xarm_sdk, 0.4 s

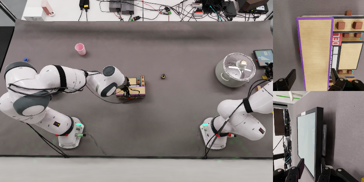R 496 -1025 44, 86 7 -50, -49 -6 -87, 39. L 250 90 113, 4 -28 -96, 100 5 2, 76. Camera -154 26 1214, 34 1 -94, 1 -100 -1
right.set_servo_cartesian([496.2, -1025.2, 43.9, -119.9, -0.8, -84.8])
right.set_gripper_position(371)
left.set_servo_cartesian([250.3, 90.2, 113.5, 178.5, 16.1, 92.3])
left.set_gripper_position(726)

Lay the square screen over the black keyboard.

right.set_servo_cartesian([508.0, -1028.2, 35.1, -119.9, 0.1, -85.8])
right.set_gripper_position(368)
left.set_servo_cartesian([250.3, 97.1, 121.3, 178.6, 15.5, 91.8])
left.set_gripper_position(721)
